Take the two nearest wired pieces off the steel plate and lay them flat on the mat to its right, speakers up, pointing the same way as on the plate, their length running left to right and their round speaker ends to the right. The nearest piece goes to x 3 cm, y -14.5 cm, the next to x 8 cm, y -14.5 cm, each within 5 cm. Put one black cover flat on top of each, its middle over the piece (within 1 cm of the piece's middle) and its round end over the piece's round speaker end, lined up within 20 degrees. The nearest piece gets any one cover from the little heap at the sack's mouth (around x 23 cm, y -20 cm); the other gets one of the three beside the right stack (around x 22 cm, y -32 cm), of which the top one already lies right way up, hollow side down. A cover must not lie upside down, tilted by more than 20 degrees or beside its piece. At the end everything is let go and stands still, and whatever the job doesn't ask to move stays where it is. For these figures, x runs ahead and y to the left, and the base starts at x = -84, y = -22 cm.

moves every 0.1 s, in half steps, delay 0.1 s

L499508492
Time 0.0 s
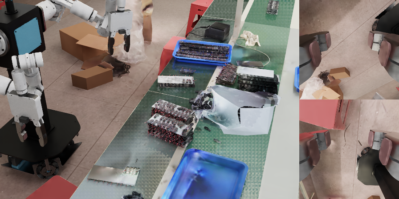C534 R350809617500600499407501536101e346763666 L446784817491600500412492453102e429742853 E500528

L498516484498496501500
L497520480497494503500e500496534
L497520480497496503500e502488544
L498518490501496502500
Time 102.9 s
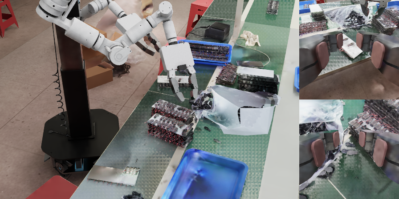C534 R545760640524574437406502467057e454707668 L508740730566546441432504427044e381731842 E500528

hold
hold
hold
hold
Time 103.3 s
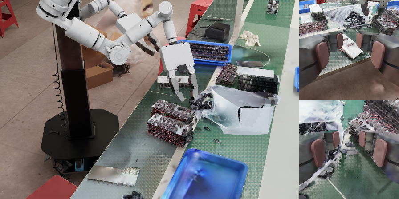C534 R545760640524574437406502467057e454707668 L508740730566546441432504427044e381731842 E500528

hold
hold
hold
hold
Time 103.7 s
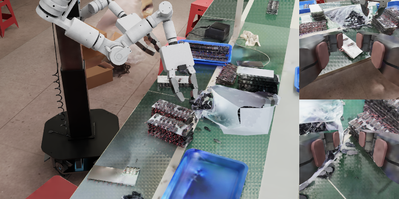C534 R545760640524574437406502467057e454707668 L508740730566546441432504427045e381731842 E500528

hold
hold
hold
hold
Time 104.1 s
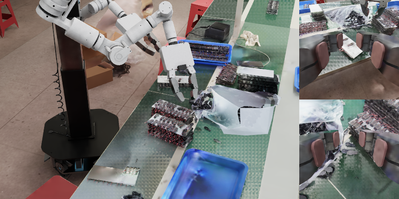C534 R545760640524574437406502467057e454707668 L508740730566546441432504427045e381731842 E500528

hold
hold
hold
hold
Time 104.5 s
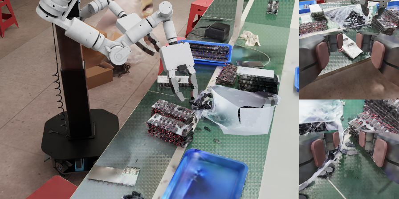C534 R545760640524574437406502467057e454707668 L508740730566546441432504427045e381731842 E500528

hold
hold
hold
hold
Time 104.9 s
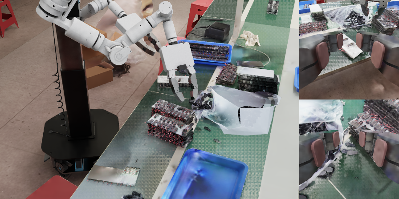C534 R545760640524574437406502467057e454707668 L508740730566546441432504427045e381731842 E500528

hold
hold
hold
hold
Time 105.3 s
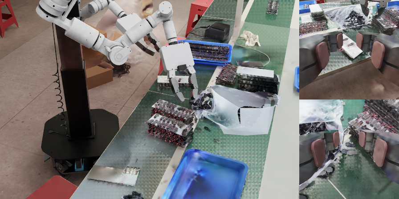C534 R545760640524574437406502467057e454707668 L508740730566546441432504427046e381731842 E500528

hold
hold
hold
hold
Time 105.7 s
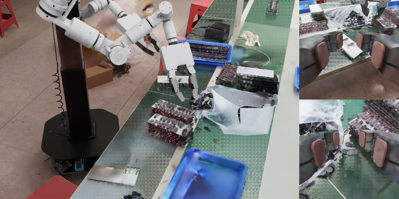C534 R545760640524574437406502467057e454707668 L508740730566546441432504427046e381731842 E500528

hold
hold
hold
hold
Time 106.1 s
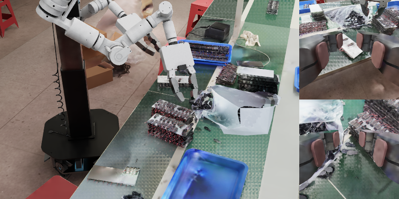C534 R545760640524574437406502467057e454707668 L508740730566546441432504427046e381731842 E500528

hold
hold
hold
hold
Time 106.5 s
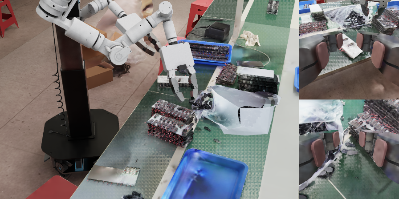C534 R545760640524574437406502467057e454707668 L508740730566546441432504427046e381731842 E500528

hold
hold
hold
hold
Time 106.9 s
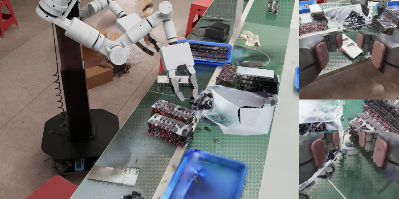C534 R545760640524574437406502467057e454707668 L508740730566546441432504427047e381731842 E500528

hold
hold
hold
hold
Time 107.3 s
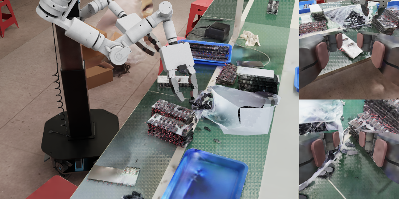C534 R545760640524574437406502467057e454707668 L508740730566546441432504427047e381731842 E500528

hold
hold
hold
hold
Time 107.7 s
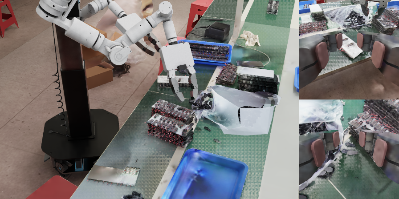C534 R545760640524574437406502467057e454707668 L508740730566546441432504427047e381731842 E500528

hold
hold
hold
hold
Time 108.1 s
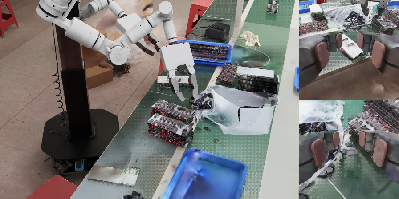C534 R545760640524574437406502467057e454707668 L508740730566546441432504427047e381731842 E500528

hold
hold
hold
hold
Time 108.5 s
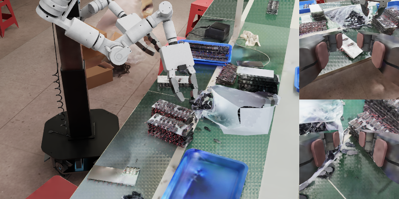C534 R545760640524574437406502467057e454707668 L508740730566546441432504427047e381731842 E500528

hold
hold
hold
hold
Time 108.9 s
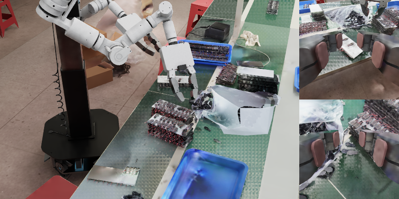C534 R545760640524574437406502467057e454707668 L508740730566546441432504427047e381731842 E500528

hold
hold
hold
hold
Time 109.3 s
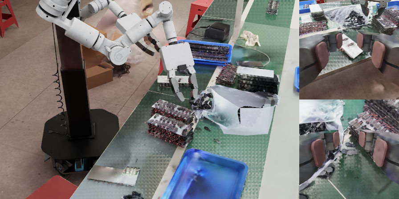C534 R545760640524574437406502467057e454707668 L508740730566546441432504427047e381731842 E500528

hold
hold
hold
hold
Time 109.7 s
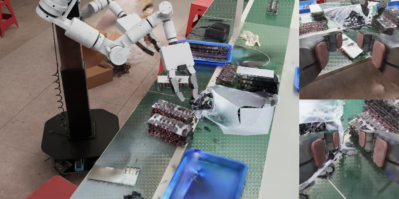C534 R545760640524574437406502467057e454707668 L508740730566546441432504427047e381731842 E500528

hold
hold
hold
hold
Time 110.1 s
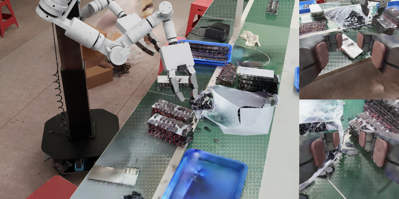C534 R545760640524574437406502467057e454707668 L508740730566546441432504427047e381731842 E500528

hold
hold
hold
hold
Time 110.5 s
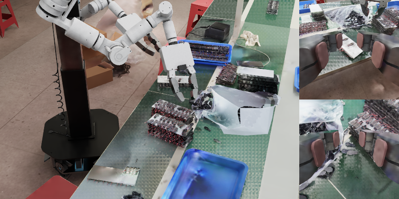C534 R545760640524574437406502467057e454707668 L508740730566546441432504427046e381731842 E500528

hold
hold
hold
hold
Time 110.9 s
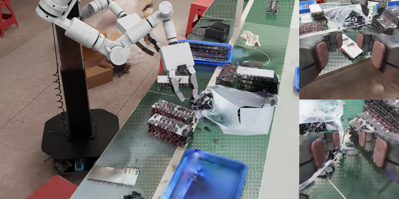C534 R545760640524574437406502467057e454707668 L508740730566546441432504427046e381731842 E500528

hold
hold
hold
hold
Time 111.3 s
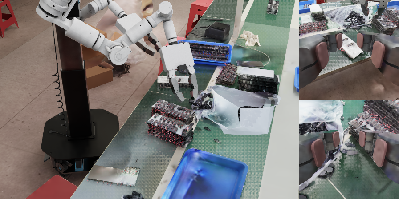C534 R545760640524574437406502467057e454707668 L508740730566546441432504427045e381731842 E500528

hold
hold
hold
hold
